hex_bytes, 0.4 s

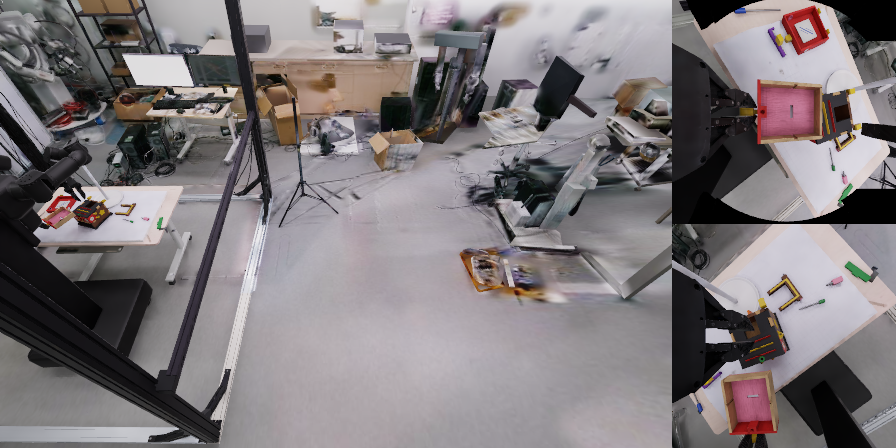R -1710 1492 1572, 0 100 0, -61 0 -79, 22. L -1863 1552 1380, 19 92 35, 87 1 -49, 16. Camera 1713, 0 74 67, 100 0 0

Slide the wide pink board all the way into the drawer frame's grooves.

7FD7FD800800800800CB26917BF9AD8747FB6C9FFF
